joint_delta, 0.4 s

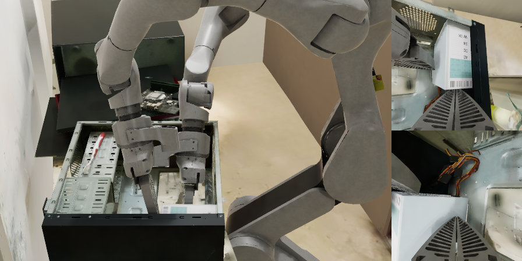R joints -11 -25 -100 -103 136 -14 -32, 163 247 61, -4 67 -74, 21 -72 -66, 0. L joints -48 18 158 -95 -16 -29 -61, 222 299 136, -29 40 -87, -15 88 45, 0. Base. Camera -10 1151 978, 13 -82 -56, -99 -16 0

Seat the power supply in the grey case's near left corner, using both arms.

R499498504498500500499500 L499500502500499500502500 B500500500
